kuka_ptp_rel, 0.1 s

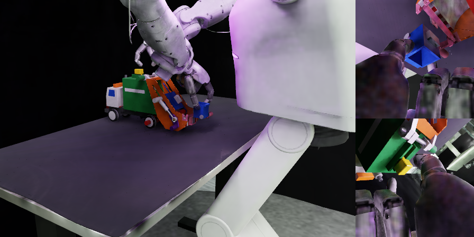R joints 108 -32 -28 82 -52 3 -9, 541 -24 216, -11 54 -83, -99 -4 11, 44, tips -43 -68 202, -39 -120 200, -18 -75 99, 1 -78 91, 19 -87 80. L joints 105 -36 -39 107 -130 -11 19, 298 8 101, 3 -12 -99, 4 -99 12, 35, tips -45 74 198, -44 120 199, -17 75 101, 3 76 93, 21 82 84. Camera -227 922 338, 54 -80 -26, -83 -56 0

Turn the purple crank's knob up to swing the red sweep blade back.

R: PTP_REL {A1 0.09, A2 0.26, A3 -0.03, A4 0.10, A5 -0.30, A6 -0.46, A7 -0.48}
R: GRIP(47.1)
L: GRIP(0.0)
